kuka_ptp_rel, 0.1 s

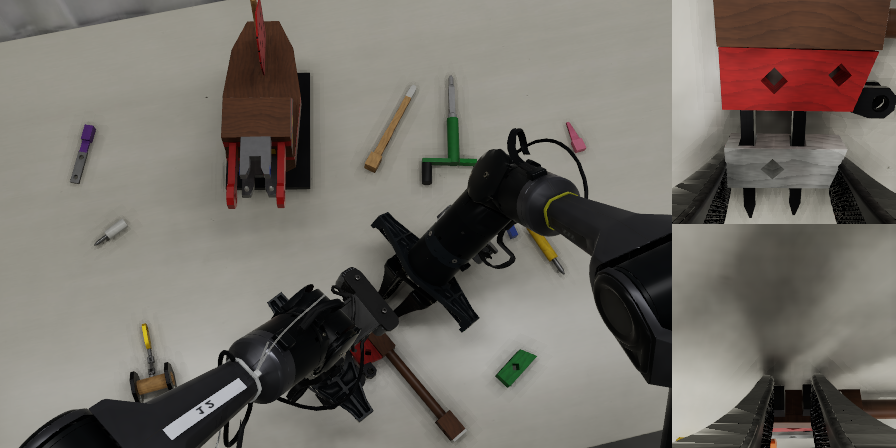R joints 17 124 -66 46 59 44, 274 -77 17, -32 55 -77, -86 -51 0, 19. L joints -53 115 -66 -1 46 8, 212 17 18, 0 0 -100, -87 -50 0, 53. Camera 76 18 904, 33 -4 -94, -13 -99 0

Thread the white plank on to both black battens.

R: GRIP(18.0)
L: PTP_REL {A1 0.01, A2 0.35, A3 -0.73, A4 0.00, A5 0.34, A6 0.01}
L: GRIP(42.0)
